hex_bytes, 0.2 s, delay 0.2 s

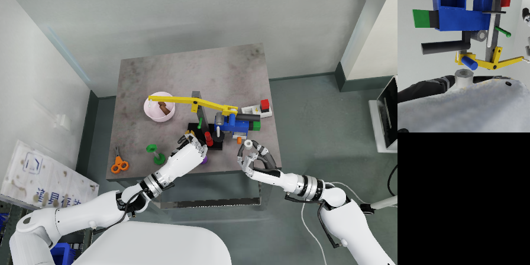R 27 735 339, -38 -4 92, -92 -3 -38, 21, tips -39 129 188, -45 169 207, -50 121 152, -70 125 143, -91 130 136. L -144 815 389, 16 51 84, 96 -29 -1, 40, tips 21 91 202, 22 166 214, 33 118 159, 55 122 155, 77 127 151. Camera 908, -13 88 46, 99 15 0

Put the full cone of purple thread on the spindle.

800800800800800800FFF80080080080080080080080080080080080080080080072682B7977258E68CE87F800800800800800800800800800800800800800800800
